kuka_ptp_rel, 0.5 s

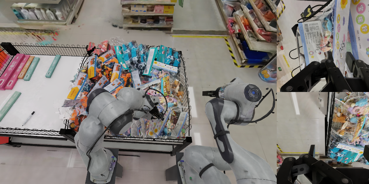R joints -3 -63 -8 -160 -3 127 -9, 351 -367 546, 49 0 -87, -1 100 -1, 88. L joints -51 18 8 -137 -78 140 55, 312 -103 202, -25 -58 -77, 42 65 -63, 30. Camera -129 46 1343, 51 3 -86, 5 -100 -1

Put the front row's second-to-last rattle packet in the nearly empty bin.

L: PTP_REL {A1 0.05, A2 0.33, A3 -0.22, A4 0.16, A5 -0.34, A6 0.06, A7 0.23}
L: GRIP(30.3)
